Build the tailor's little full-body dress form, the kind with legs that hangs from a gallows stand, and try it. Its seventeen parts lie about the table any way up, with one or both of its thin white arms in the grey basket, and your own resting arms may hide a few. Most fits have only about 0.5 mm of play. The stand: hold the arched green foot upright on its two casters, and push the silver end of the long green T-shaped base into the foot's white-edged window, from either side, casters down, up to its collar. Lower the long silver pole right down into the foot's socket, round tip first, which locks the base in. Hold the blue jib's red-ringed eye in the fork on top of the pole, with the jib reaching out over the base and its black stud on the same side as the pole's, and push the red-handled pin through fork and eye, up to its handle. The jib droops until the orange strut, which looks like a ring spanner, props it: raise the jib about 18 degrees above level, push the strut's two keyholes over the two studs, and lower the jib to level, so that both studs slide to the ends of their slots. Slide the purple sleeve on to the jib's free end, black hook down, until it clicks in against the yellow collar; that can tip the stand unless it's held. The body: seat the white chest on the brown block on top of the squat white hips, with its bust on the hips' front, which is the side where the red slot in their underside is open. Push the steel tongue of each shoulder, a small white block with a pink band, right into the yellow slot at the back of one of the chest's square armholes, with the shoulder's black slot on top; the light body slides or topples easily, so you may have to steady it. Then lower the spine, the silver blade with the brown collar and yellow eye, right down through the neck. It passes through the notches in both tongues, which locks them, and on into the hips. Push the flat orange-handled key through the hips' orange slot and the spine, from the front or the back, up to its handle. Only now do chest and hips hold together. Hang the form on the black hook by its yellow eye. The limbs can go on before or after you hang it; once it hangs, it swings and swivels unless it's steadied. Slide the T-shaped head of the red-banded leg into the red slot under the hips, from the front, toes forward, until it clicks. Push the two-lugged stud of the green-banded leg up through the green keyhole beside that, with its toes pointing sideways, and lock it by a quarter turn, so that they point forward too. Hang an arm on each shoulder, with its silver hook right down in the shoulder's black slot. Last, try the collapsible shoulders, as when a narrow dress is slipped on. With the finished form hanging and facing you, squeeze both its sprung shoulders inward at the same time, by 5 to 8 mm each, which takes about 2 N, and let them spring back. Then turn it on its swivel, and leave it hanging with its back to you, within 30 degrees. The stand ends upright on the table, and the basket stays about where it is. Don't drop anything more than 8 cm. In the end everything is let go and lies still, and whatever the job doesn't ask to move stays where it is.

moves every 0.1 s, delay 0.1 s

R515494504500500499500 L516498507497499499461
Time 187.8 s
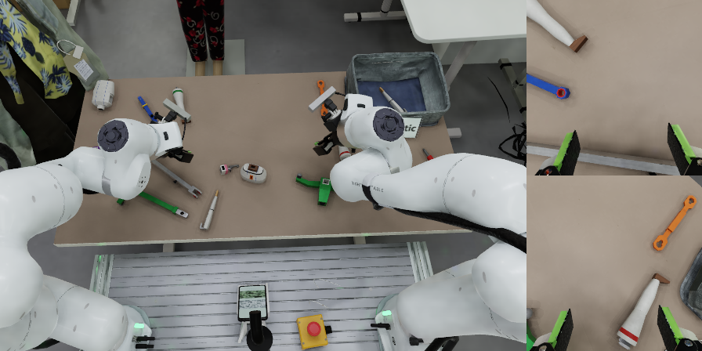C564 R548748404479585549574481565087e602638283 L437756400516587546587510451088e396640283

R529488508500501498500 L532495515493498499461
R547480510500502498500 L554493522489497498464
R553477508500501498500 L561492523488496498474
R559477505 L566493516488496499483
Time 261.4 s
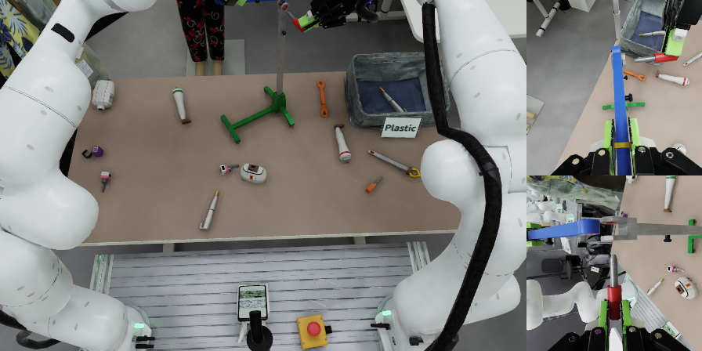C564 R524670430414548481543587523014e596649327 L490655434558575532549500413017e408647311

R499499502501501500490 L501504499
R499499502 L501504501
L501505501
R500501501 L501506500
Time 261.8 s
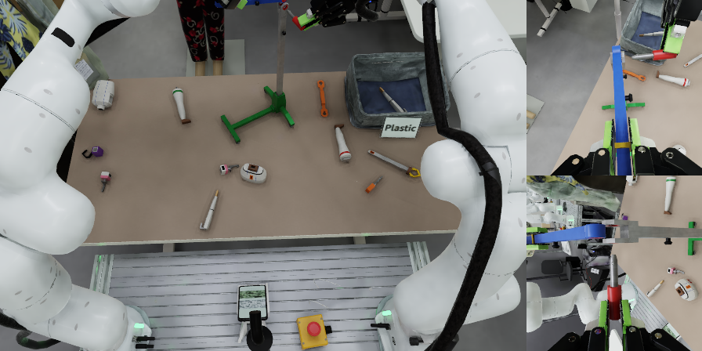C564 R524669430414548482543587524014e596649327 L490657434558575532549499413017e407646310

R499501502 L501506500
R499500502 L501503500
L501504500
R500499502 L501505500
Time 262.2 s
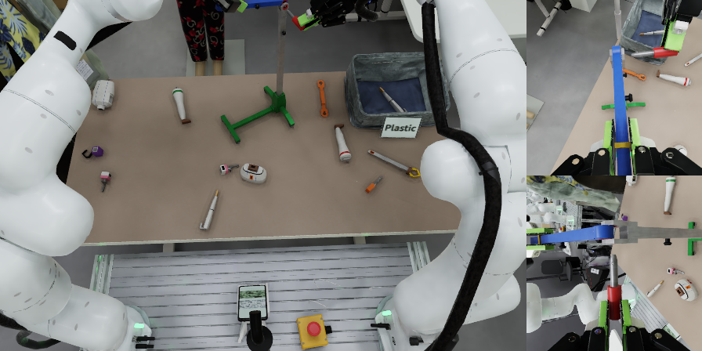C564 R524669430414548482543587524014e596650327 L490659434558575532549499413017e407645309

R500500502 L501507500
R499500502501501500490 L501506501
L501503500
hold
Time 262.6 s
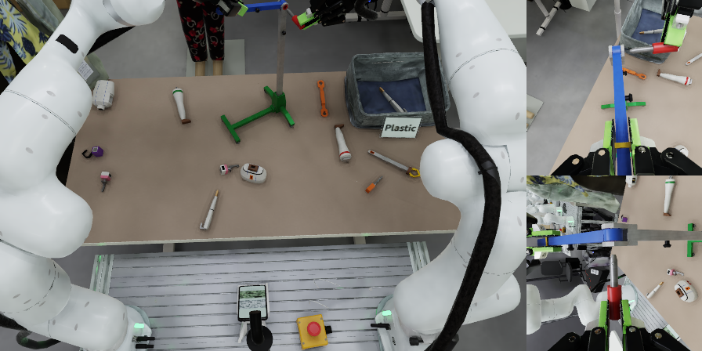C564 R524669431414548483543587524014e596650327 L490661434558575532549499413017e407645308

hold
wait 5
R499500502 L500499501
R498501504 L499499501501501500490
R498501506
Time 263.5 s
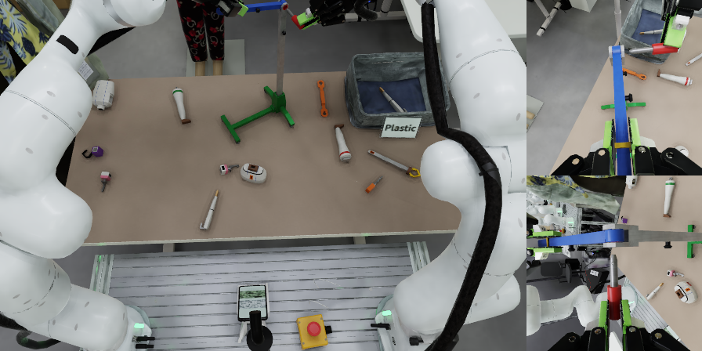C564 R523669431414548483544587524014e596650327 L490661434558574533549500413017e407645308

R497500507 L499500500
R497499506
R497498506 L500500499
R497499506
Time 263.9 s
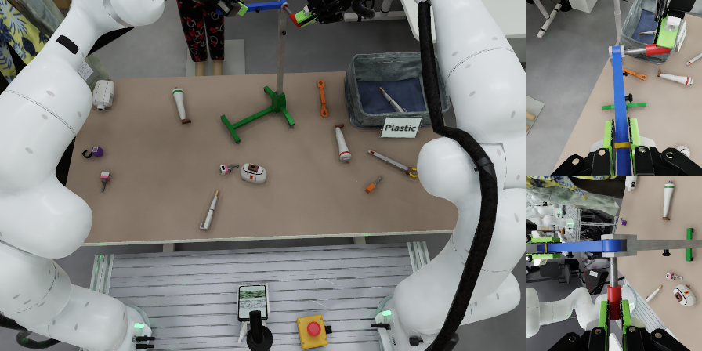C564 R522670434414548483544587524014e596651329 L490661434558574533549500413017e407645308

R497499506
R497500505 L501500499
R497500506
R497500506
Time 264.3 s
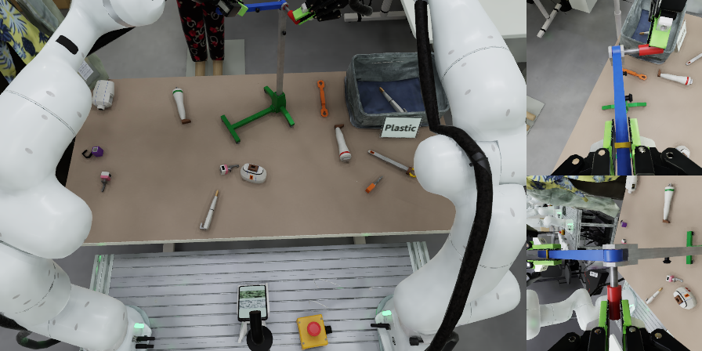C564 R521670436414548483544587524014e595653332 L490661434559574533548500413017e407645308

R497500506 L500500499
R497500505
R497500506 L501500499
R497500506
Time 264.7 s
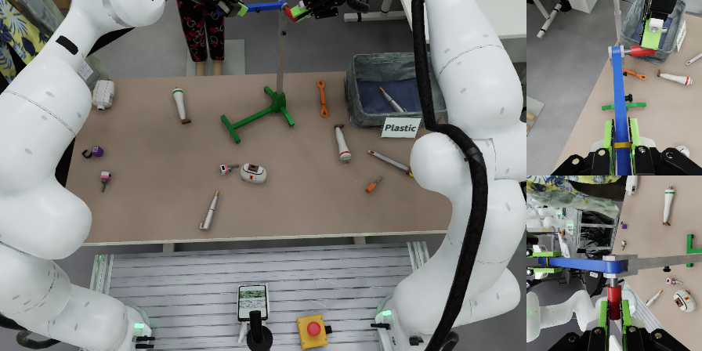C564 R520670438414548483544587524014e594655334 L490661434558574533549500413017e407645308

R497500506
R497500506
R497500506 L500500499
R498500504
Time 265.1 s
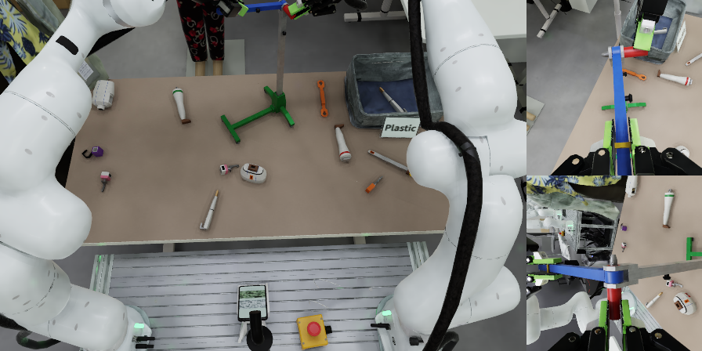C564 R519670440414548483544587524014e594656336 L490661434558574533549500413017e407645308

R499500502 L501500498
L501500498
hold
hold
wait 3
